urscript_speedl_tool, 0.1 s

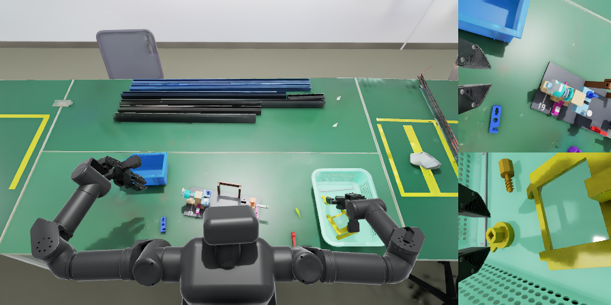R 516 1316 556, -6 86 50, -99 -1 -11, 41. L -404 1151 556, 41 91 9, 24 -1 -97, 22. Camera 1384, 0 84 54, 100 1 0

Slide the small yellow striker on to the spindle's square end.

speedl(in_tool([0.003, -0.002, 0.046, 0.00, 0.00, 0.00]), a=5) # right
rq_move(156) # right
speedl(in_tool([0.000, 0.000, 0.000, 0.00, 0.00, 0.00]), a=5) # left
rq_move(201) # left
